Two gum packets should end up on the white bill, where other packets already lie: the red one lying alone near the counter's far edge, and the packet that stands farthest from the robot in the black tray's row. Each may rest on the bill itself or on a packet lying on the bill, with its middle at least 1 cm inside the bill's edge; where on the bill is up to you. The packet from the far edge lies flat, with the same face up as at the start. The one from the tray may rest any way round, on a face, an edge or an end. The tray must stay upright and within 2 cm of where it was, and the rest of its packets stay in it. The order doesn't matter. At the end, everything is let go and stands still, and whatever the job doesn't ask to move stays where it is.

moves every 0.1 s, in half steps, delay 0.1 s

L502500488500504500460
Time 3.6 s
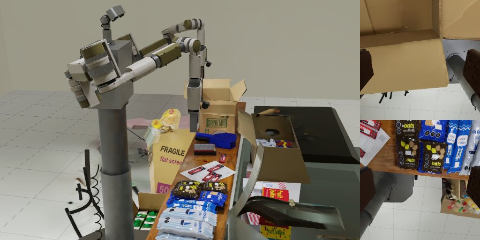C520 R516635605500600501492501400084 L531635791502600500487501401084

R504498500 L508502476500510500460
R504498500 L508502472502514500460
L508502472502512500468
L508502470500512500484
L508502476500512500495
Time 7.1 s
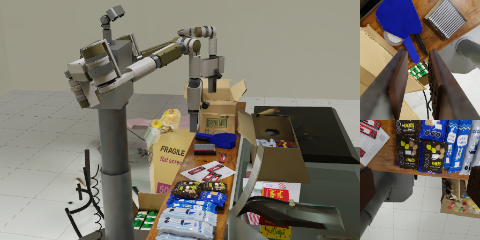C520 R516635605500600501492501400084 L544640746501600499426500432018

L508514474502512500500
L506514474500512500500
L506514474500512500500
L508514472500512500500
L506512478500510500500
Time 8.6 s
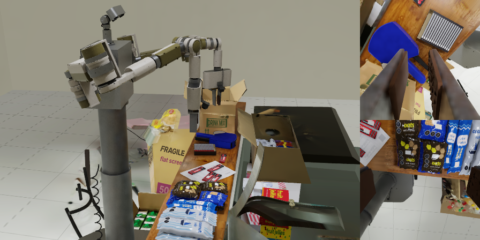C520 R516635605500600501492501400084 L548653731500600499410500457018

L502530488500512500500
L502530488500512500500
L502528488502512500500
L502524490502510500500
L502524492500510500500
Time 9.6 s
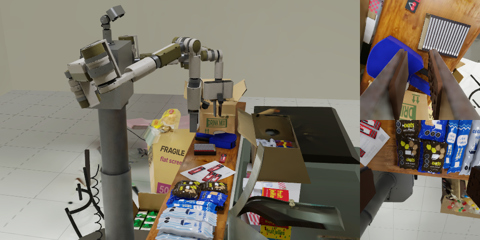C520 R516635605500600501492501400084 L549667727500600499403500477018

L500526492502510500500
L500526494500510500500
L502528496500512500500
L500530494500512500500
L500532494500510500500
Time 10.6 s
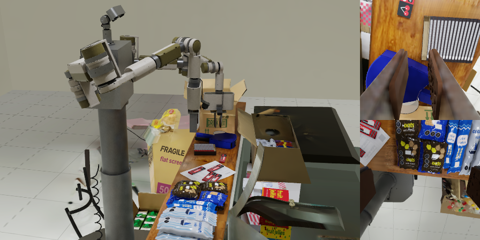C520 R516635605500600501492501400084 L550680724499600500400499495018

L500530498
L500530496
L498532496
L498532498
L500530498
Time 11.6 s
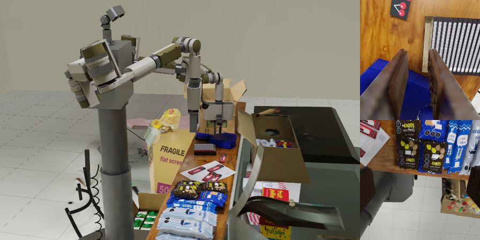C520 R516635605500600501492501400084 L550693724499600500400499495018

L498520498
L500518498
L500516498
L498514498
L498514498
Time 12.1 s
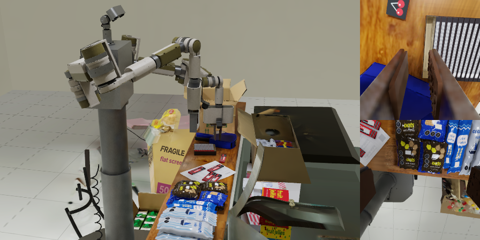C520 R516635605500600501492501400084 L550698724499600500400499495018

L500512498
L500512498
L500510496
L500508496
L498508498
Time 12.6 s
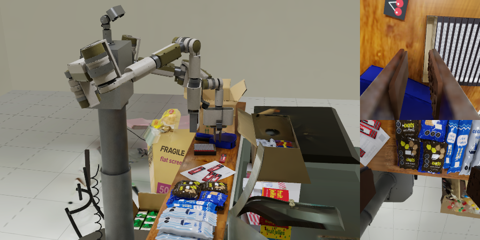C520 R516635605500600501492501400084 L550700724499600500400499495018

L498508498
L500508498
L500508498
L500506498
L498506498
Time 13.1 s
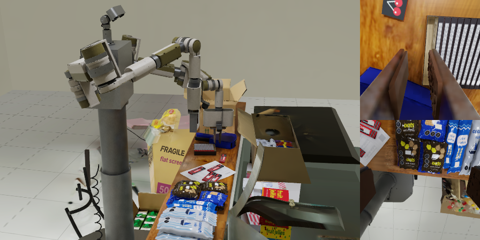C520 R516635605500600501492501400084 L550702724499600500400499495018

L498508498
L500508498
L500506498
L498506498
L498506498
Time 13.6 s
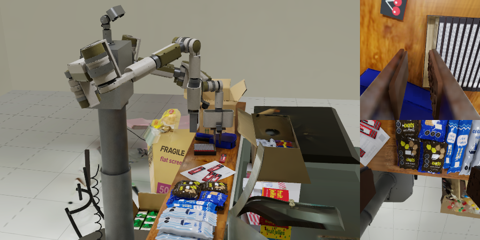C520 R516635605500600501492501400084 L550703724499600500400499495018

L500506498
L500506498
L500504498
L498502496
L498502496
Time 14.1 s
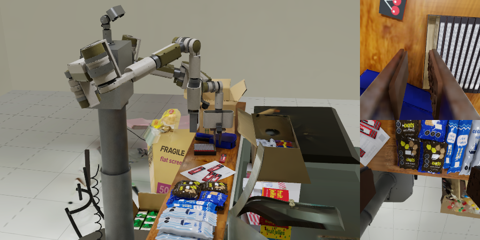C520 R516635605500600501492501400084 L550704724499600500400499495018

hold
hold
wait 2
L498504502
L496506502
L494504502500502500500
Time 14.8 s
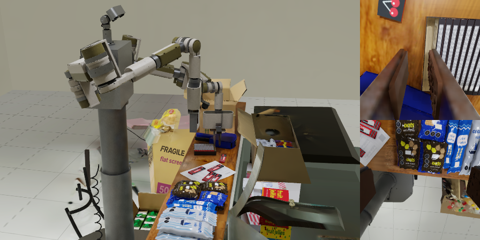C520 R516635605500600501492501400084 L550704724499600500400499495018

L494504502
L496504500
L496504500500502500500
L496504500
L496504502
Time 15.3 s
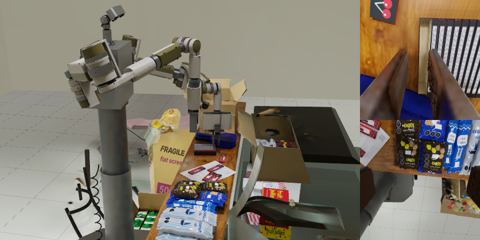C520 R516635605500600501492501400084 L548705724499600500400499497018

L498504502
L498504502500502500500
L496502500
L496502500
L496504502
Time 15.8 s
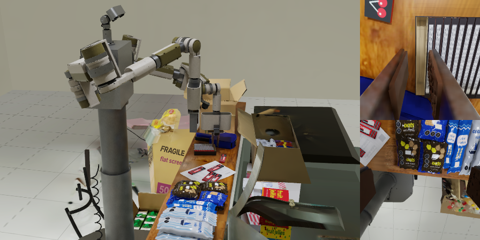C520 R516635605500600501492501400084 L547706724499600500400499499018

L496504502500502500500
L496504502
L498504502
hold
hold
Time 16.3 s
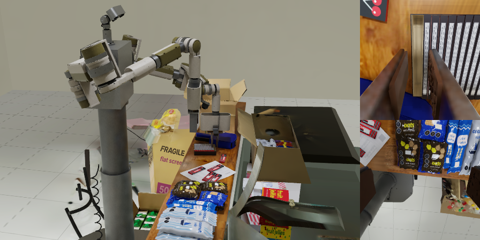C520 R516635605500600501492501400084 L546707724499600500400499499018

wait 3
L502502500
L502504500
L500504500
hold
L500504500
L500506500
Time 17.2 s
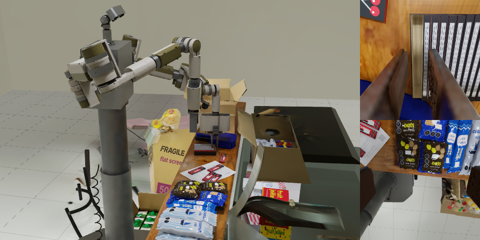C520 R516635605500600501492501400084 L546708724499600500400499499018

L500506500
L500504500
L500500500
hold
L500500500
L500498500
L500496500
hold
L500500500
L500504500
L496502500
L490500500
L488500500
L488500500
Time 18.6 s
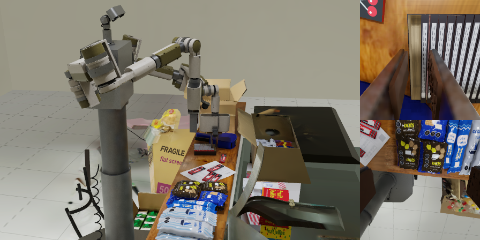C520 R516635605500600501492501400084 L546708724500600500400500500018

L488500500
L488500500
L492500500
L498500500
hold
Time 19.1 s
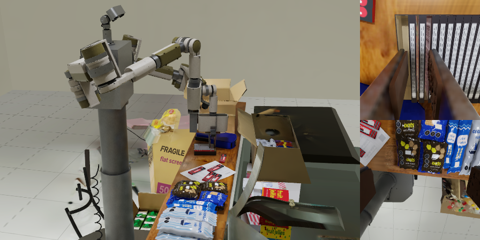C520 R516635605500600501492501400084 L544708724500600500400500500017

L500494500
L502486500
L506490500
L508496500
L504498500
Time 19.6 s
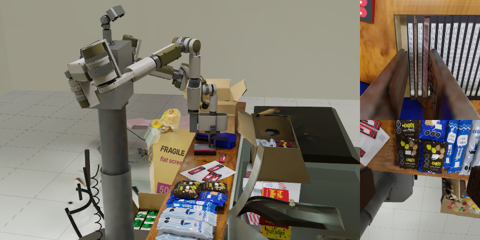C520 R516635605500600501492501400084 L543707724499600500400499500017

L504500500
L506500500
L506498500
L504498500
L504500500
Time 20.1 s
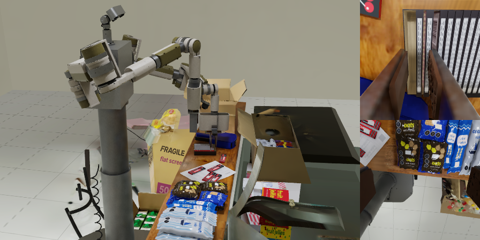C520 R516635605500600501492501400084 L545707725499600500400499499017

L504500500
L504500500
L504498500
L504500500500500500492
L502504500500500500492
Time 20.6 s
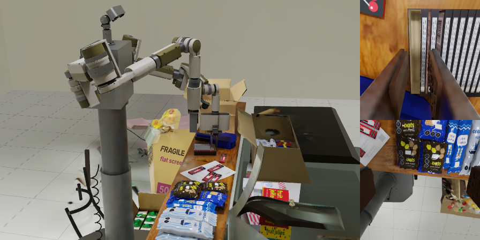C520 R516635605500600501492501400084 L546707725499600500400499499015

L500506500
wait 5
L500502498
L500504500
L498506500
L500508500
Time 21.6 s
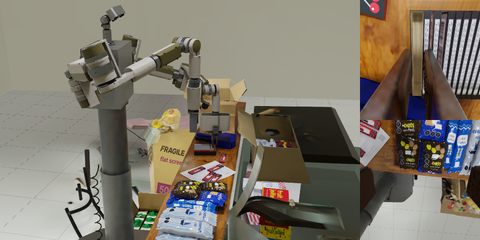C520 R516635605500600501492501400084 L546708725499600500400499499010

L504504500
L508502500
L508500500
L508500500
L506500500
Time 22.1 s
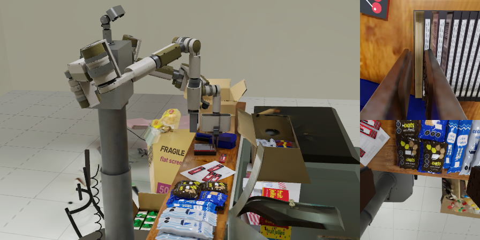C520 R516635605500600501492501400084 L547708725499600500400499499010

hold
L500494500
L498488500
L498490500
L498496500
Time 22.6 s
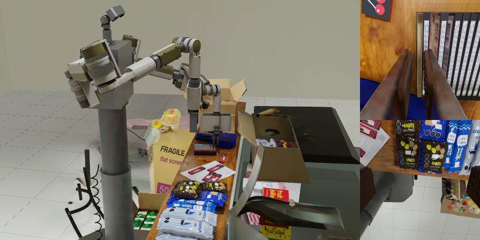C520 R516635605500600501492501400084 L548708724499600500400499500010

L496500500
L494500500
L496498500
L496498502
L496500502
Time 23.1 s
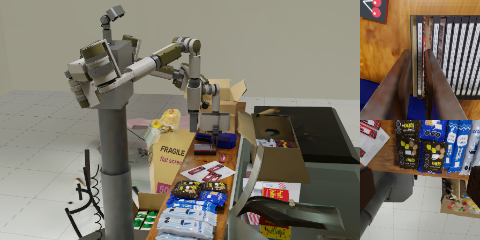C520 R516635605500600501492501400084 L546707724499600500400499500010

L496500500
L498502500
L500504500
L500506500
hold
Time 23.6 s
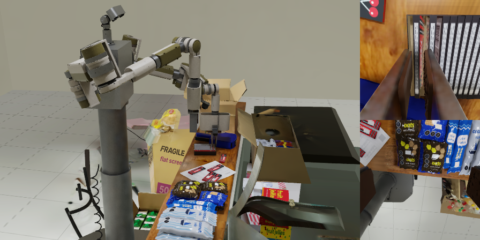C520 R516635605500600501492501400084 L546707724499600500400499500010

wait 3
L502500500
L504500500
L504500500
L504500500
hold
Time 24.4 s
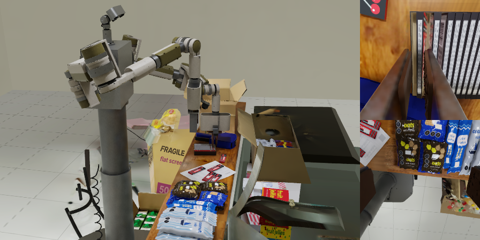C520 R516635605500600501492501400084 L547707725499600500400499499010

L502502500
L500504500
L500504500
L500506500
L500506500
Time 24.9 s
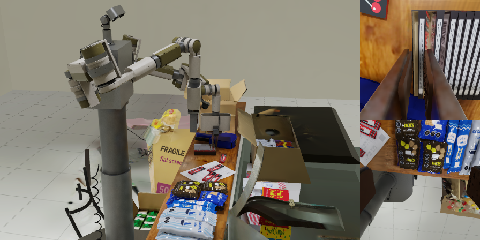C520 R516635605500600501492501400084 L547708725499600500400499499010

L500504500
L500500500
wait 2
L500498500
L500496502
hold
L500496500
L500494500
L498496500
hold
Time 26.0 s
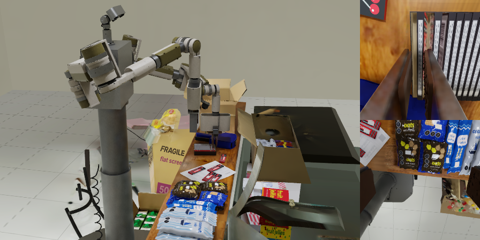C520 R516635605500600501492501400084 L546708725499600500400499500010

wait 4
L500502500
L500504500
hold
L500504500
L500506498
L500506500
L500504500
L500504500
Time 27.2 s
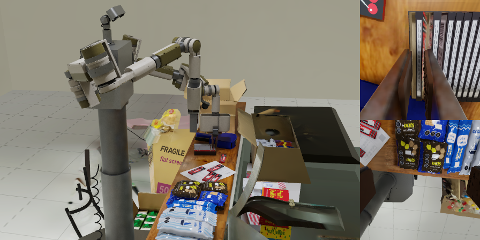C520 R516635605500600501492501400084 L546708725499600500400499499010

L500500500
L500500500
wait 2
L498500500
L496500500
L496500500
L496500500
L496500500
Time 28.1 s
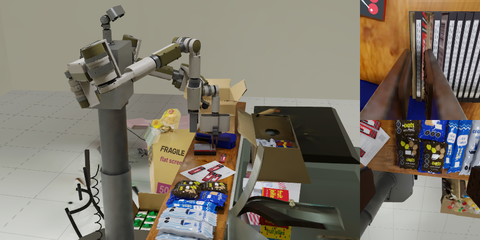C520 R516635605500600501492501400084 L546709725500600500400500500010

hold
L500498500
hold
L502500500
hold
hold
hold
hold
hold
L502498500
L502496500
L502498500
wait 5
L502498500
L502494500
L502496500
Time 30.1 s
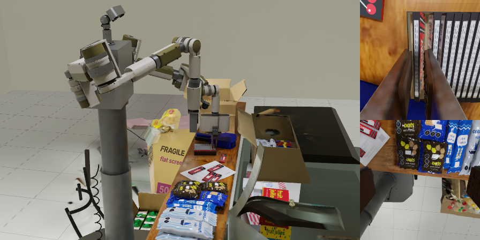C520 R516635605500600501492501400084 L546708725499600500400499499010

L502500500
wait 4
L500502500
L502504500
hold
L500504500
L500504500
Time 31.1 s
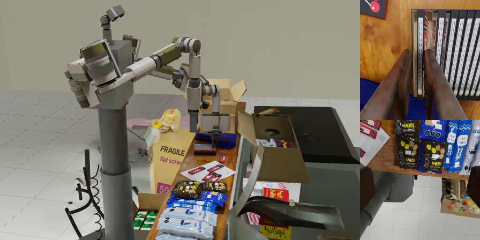C520 R516635605500600501492501400084 L547708725500600500400500499010

L500504500
L500500500
L500500500
L500500500
L500496500
L500496500
hold
hold
L500498502
L498496500
hold
L498500500
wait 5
L498502500
L498504500
L500504500
L500504500
L500504500
L500504500
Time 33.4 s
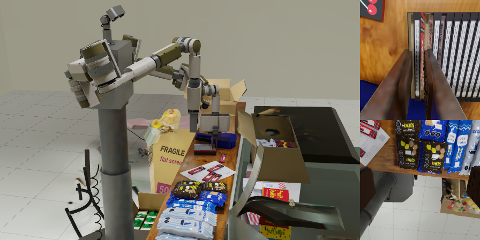C520 R516635605500600501492501400084 L546708725499600500400499500010

L500504500
L500504500
L500500500
hold
hold
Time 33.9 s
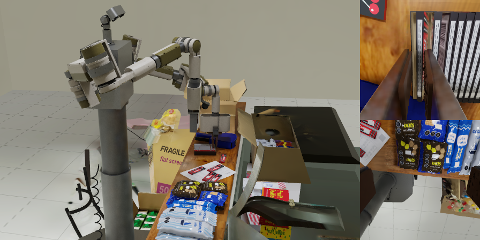C520 R516635605500600501492501400084 L547709725500600500400500499010

hold
L498500500500500500507
L498498500500500500507
L498498500
L496500500
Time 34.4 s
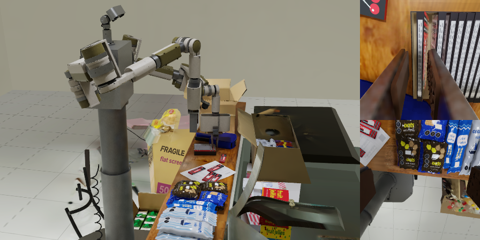C520 R516635605500600501492501400084 L547708725500600500400500499016

L494502500
L494502498
L498500500
hold
L498494500
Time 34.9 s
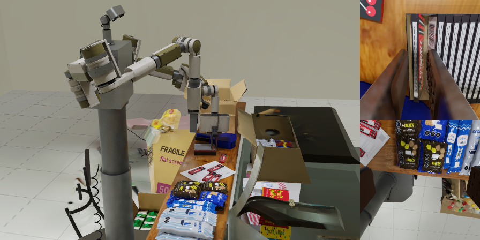C520 R516635605500600501492501400084 L546708724500600500400500500016

L498488500
L500490500
L502496500
L502500500500500500493
L504502500500500500493
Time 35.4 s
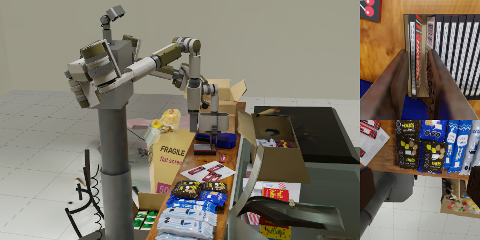C520 R516635605500600501492501400084 L545707724500600500400500500014

L504502500
L504500500
L502502500
L500504500
L500504500
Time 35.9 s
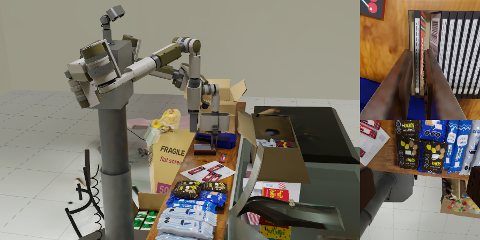C520 R516635605500600501492501400084 L546707725500600500400500499009

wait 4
L500502500
L500504500
L500504502
L500504500
L500504500
L500504500
L500506500
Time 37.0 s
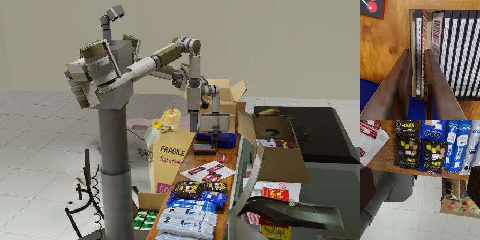C520 R516635605500600501492501400084 L546708725500600500400500499009

L500506500
L500504500
L500504500
L500504500
L500504500
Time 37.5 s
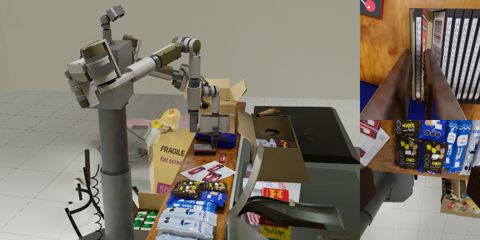C520 R516635605500600501492501400084 L546709725500600500400500499009

L500500500
L500500500
L500500500
L500498500
L498496500
hold
L500500500500500500491
L500500500500500500491
L500500500500500500495
L500500500500500500495
L500500500500500500495
L500496500
L500492500
L500482500
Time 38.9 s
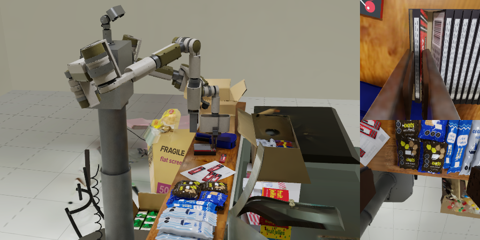C520 R516635605500600501492501400084 L546709725500600500400500499006

L500470500
L502456500
L502446500
L502466500
L502490500
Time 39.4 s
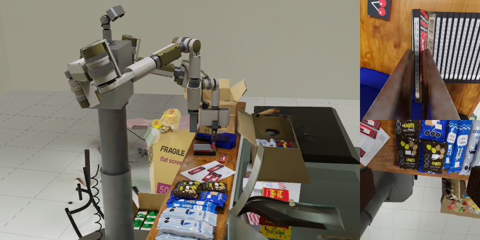C520 R516635605500600501492501400084 L546700724500600500400500500006

hold
hold
L500500488500504500495
L502500476500510498495
L504500470498514498495
L504500470498514498495
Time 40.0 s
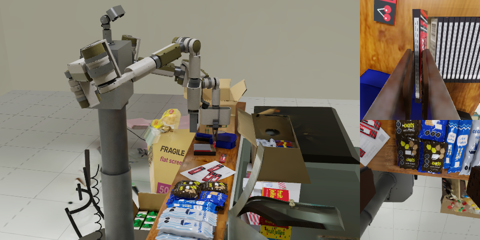C520 R516635605500600501492501400084 L547699722500600500400500504006

L504500472500512496495
L502500480500508498495
L502500478498508498495
L504500474498512498495
L502500472500514498495
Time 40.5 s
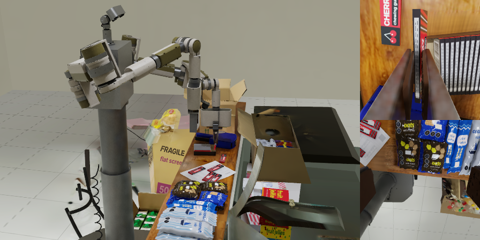C520 R516635605500600501492501400084 L548699716502600499401503514006

L502500470500512498495
L502500470498512498495
L504500472498512498495
L504500472500512498495
L502500470500512498495
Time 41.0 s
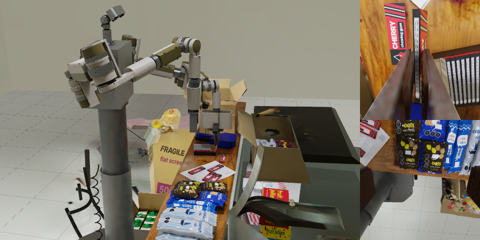C520 R516635605500600501492501400084 L548699708504600497403505525006

L502500470498512498495
L504500472498512498495
L504498472498512496495
L502500472500512498495
L502500472500512498495
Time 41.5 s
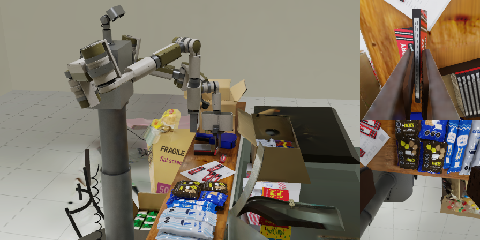C520 R516635605500600501492501400084 L550699701506600496407507536006

L502500470498512498495
L502500470498514498495
L504500470500514498495
L502500470500512498495
L502500472498510498495
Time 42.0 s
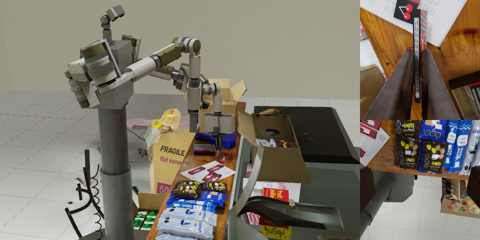C520 R516635605500600501492501400084 L550699694507600494412509546006

L502498472498512498495
L504500472500512498495
L504500470500512496495
L502500470498514496495
L502500472498514498495
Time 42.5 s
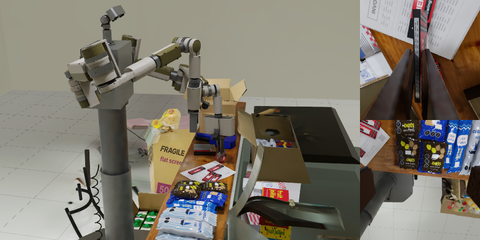C520 R516635605500600501492501400084 L551699686509599492418512556006

L502500474500510498495
L502500472500510498495
L502502470498514498495
L502502470498514498495
L502502470500512498495
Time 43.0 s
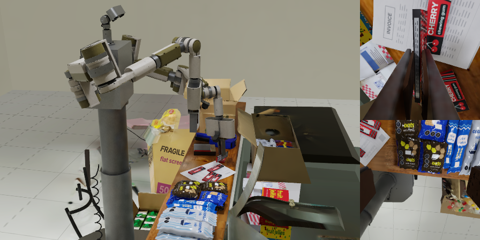C520 R516635605500600501492501400084 L553699679510599490425514565006

L502504470500512498495
L500502474498510498495
L500512482
L502520490
L500522492500502500495
